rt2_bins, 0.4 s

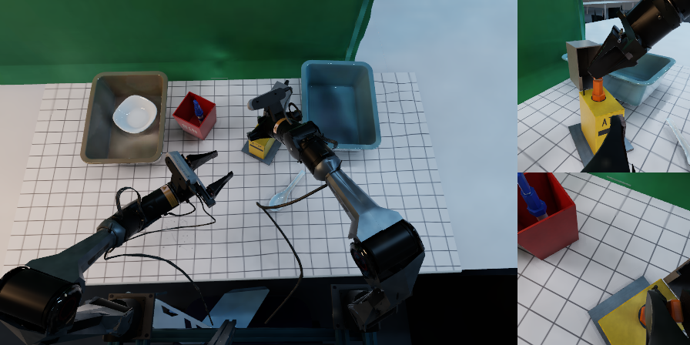R 471 -66 164, 63 31 -71, 44 -90 -1, 15. L 332 46 187, 56 -82 -13, -82 -57 -1, 61. Camera 73 -32 878, 33 -2 -94, -3 -100 1

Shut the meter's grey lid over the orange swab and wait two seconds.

0 127 128 127 128 128 130 153 128 128 128 128 128 128 80
